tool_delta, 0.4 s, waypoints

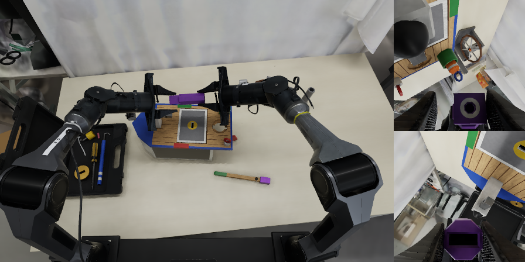R 12 612 414, -83 50 25, 4 51 -86, 32. L -86 627 410, 79 51 32, -4 -49 87, 45. Camera 866, -1 90 45, 100 1 0

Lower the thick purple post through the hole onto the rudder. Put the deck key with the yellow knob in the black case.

R500500500499499501468 L496506500498499502501
